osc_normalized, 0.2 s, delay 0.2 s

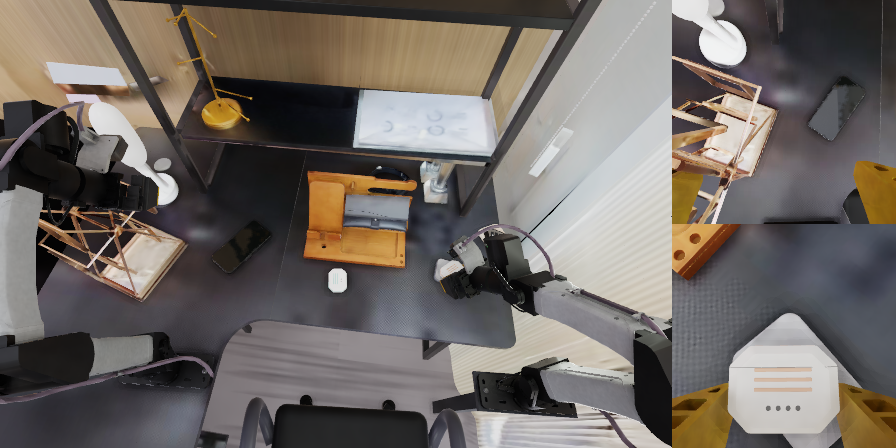R 264 -272 35, 43 34 -83, 60 -80 -2, 60. L 268 442 310, 46 -1 -89, 0 -100 1, 94. Camera -87 14 842, 51 3 -86, 6 -100 0

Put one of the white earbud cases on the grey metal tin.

[0.003, -0.001, 0.000, -0.007, 0.003, 0.006, -0.04, 0.000, 0.000, 0.000, 0.000, 0.000, 0.000, -1.00]
